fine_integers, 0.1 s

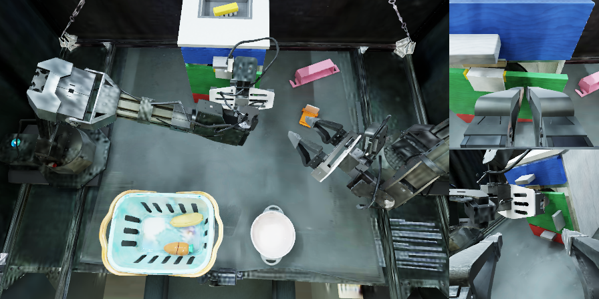R 8 -154 233, 69 72 1, 68 -65 -35, 63. L 168 -23 178, 91 -3 -42, -4 -100 1, 0. Camera -244 3 777, 34 2 -94, 3 -100 -1
828,-15413,23271,-17403,-3991,-15114,6336,16815,-2294,17823,26293,-421,16755,0

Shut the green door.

828,-15412,22856,-17372,-4193,-15414,6351,18596,-2500,18800,26274,49,16755,0
